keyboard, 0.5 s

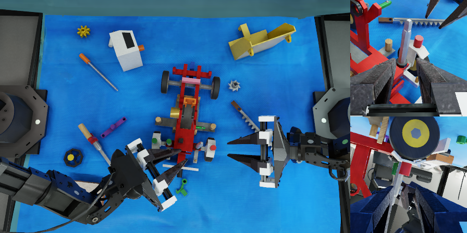R 141 555 54, -87 47 10, 4 27 -96, 23. L 17 537 34, 84 24 49, 53 -16 -83, 22. Camera 657, 1 97 23, 100 -1 0

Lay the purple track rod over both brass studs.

R> d7 r6 s1 i18 q11 l1 L> a19 r13 w7 k19 e7 l3
